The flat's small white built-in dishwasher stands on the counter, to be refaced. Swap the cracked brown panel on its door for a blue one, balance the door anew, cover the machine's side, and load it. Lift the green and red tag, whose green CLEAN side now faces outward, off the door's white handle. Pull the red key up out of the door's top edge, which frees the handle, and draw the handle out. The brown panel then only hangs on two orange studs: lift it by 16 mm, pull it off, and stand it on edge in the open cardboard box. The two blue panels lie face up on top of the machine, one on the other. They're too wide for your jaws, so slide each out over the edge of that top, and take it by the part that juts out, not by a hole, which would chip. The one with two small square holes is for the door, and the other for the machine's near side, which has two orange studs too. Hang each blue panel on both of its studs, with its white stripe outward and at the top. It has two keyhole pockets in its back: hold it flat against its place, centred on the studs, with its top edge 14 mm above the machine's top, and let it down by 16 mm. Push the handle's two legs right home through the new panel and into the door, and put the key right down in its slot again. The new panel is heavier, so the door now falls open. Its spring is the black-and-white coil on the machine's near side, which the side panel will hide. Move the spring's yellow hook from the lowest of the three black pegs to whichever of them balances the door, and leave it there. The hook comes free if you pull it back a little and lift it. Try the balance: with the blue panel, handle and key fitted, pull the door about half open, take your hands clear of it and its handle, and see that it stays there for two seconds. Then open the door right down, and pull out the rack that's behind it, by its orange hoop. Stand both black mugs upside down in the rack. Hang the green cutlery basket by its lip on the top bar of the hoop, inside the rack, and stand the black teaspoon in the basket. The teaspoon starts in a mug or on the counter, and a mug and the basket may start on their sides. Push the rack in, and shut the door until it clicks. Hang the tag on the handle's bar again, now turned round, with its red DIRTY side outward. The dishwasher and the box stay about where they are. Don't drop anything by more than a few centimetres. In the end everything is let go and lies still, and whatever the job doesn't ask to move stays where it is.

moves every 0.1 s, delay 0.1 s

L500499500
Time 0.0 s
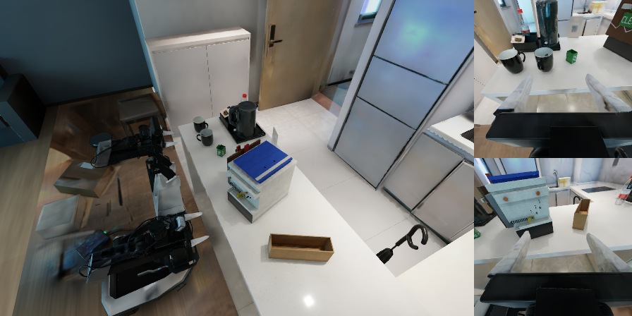C545 R467715367592506539538510408101 L401723521590518539539504408101

L502496498500502501500
L503489495500504503500
L505482493500506504500
L508477492501508505500
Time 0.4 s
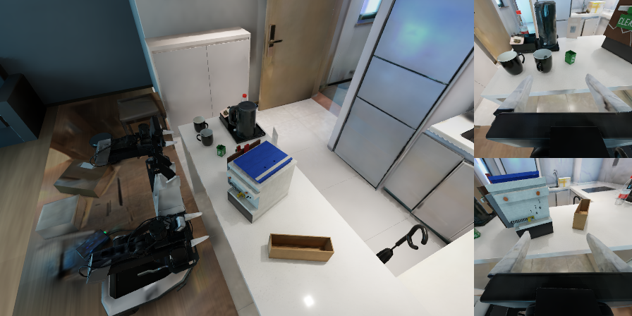C545 R467715367592506539538510408101 L402720520591519537536504407101

L511473492501510506500
L515469491501511507500
L519465489501513507500
L523463491500513507500
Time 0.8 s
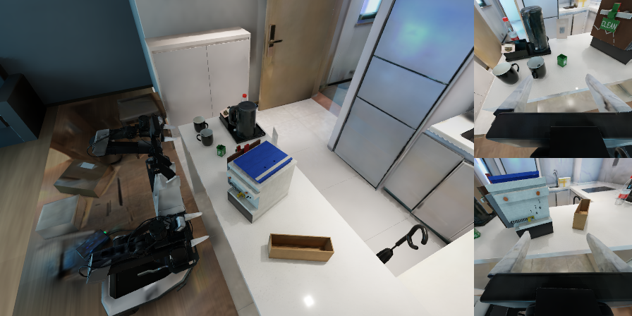C545 R467715367592506539538510408101 L406709516594525524523508403101

L528462491500514508500
L534462488501517508500
L540463489501517508500
L545466493501515508500
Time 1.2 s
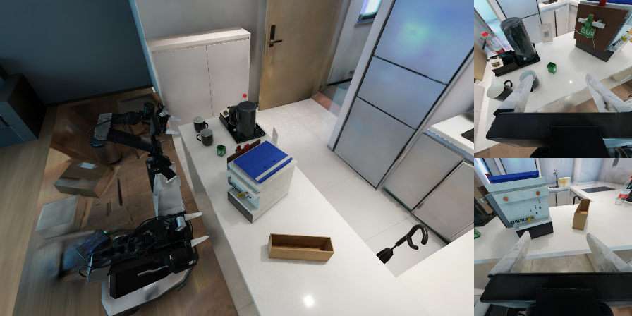C545 R467715367592506539538510408101 L417694512594533505501511401101

L550470492500515508500
L554475488500518508500
L557480487500519507500
L559487487500518507500
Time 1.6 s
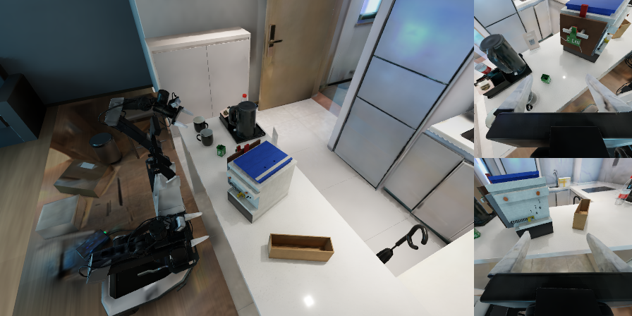C545 R467715367592506539538510408101 L436682508590541485478511403101

L560493485499517507500
L560499482499517506500
L559505481499517506500
L556511480499516505500
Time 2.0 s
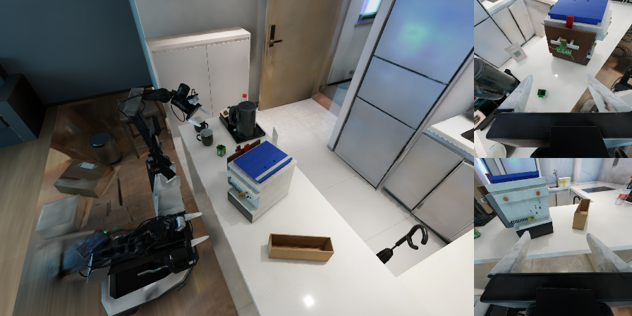C545 R467715367592506539538510408101 L458678503581547465456509411101

L553516480499515505500
L548519479498515505500
L543521479498513504500
L538523481498512503500
